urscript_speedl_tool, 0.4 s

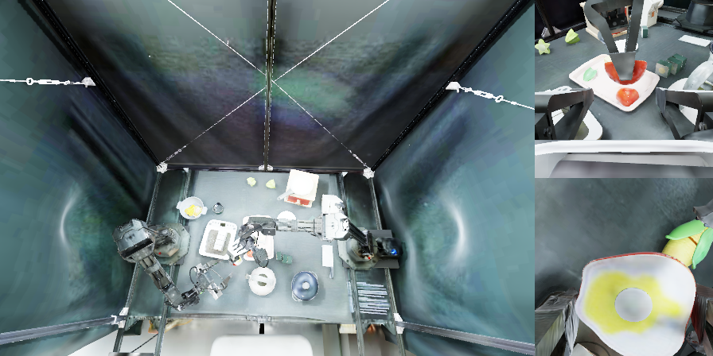R -110 1095 139, -30 79 -53, -59 -60 -55, 49. L -149 1087 106, 71 33 62, 65 4 -76, 63. Camera 1238, 2 90 44, 100 -2 0

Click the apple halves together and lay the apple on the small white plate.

speedl(in_tool([0.001, 0.001, 0.000, 0.00, 0.00, 0.00]), a=5) # right
rq_move(84) # right
speedl(in_tool([0.011, 0.002, 0.040, 0.00, 0.02, 0.12]), a=5) # left
rq_move(5) # left
